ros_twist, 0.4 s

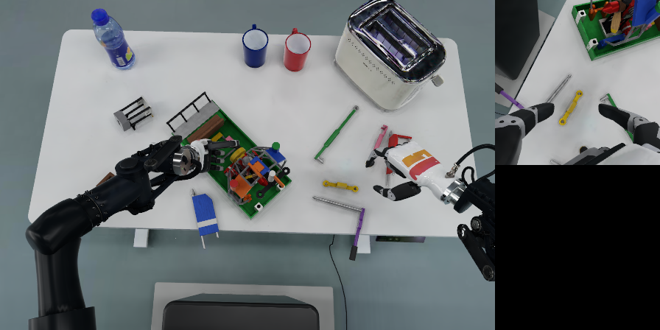R 411 -273 224, -3 55 -84, 90 38 22, 43, tips -7 99 205, -9 164 210, -16 119 145, -37 123 145, -55 128 144. L 507 29 115, 28 -93 -24, 26 31 -92, 12, tips -16 127 183, -10 168 182, 1 134 131, 21 141 129, 39 150 128. Camera 182 -12 1023, 29 1 -96, 4 -100 0

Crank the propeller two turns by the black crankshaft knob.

right_twist: {linear: {x: 0.000, y: 0.000, z: 0.000}, angular: {x: 0.00, y: 0.00, z: 0.00}}
right_gripper: {position: 0.048}
right_thumb: {thumb_x: 0.000, thumb_y: 0.000, thumb_z: 0.000}
right_index: {index_x: 0.000, index_y: 0.000, index_z: 0.000}
right_middle: {middle_x: 0.000, middle_y: 0.000, middle_z: 0.000}
right_ring: {ring_x: 0.000, ring_y: 0.000, ring_z: 0.000}
right_little: {little_x: 0.000, little_y: 0.000, little_z: 0.000}
left_twist: {linear: {x: -0.007, y: 0.007, z: -0.038}, angular: {x: 0.00, y: 0.00, z: 0.00}}
left_gripper: {position: 0.000}
left_thumb: {thumb_x: 0.000, thumb_y: 0.000, thumb_z: 0.000}
left_index: {index_x: 0.000, index_y: 0.000, index_z: 0.000}
left_middle: {middle_x: 0.000, middle_y: 0.000, middle_z: 0.000}
left_ring: {ring_x: 0.000, ring_y: 0.000, ring_z: 0.000}
left_little: {little_x: 0.000, little_y: 0.000, little_z: 0.000}
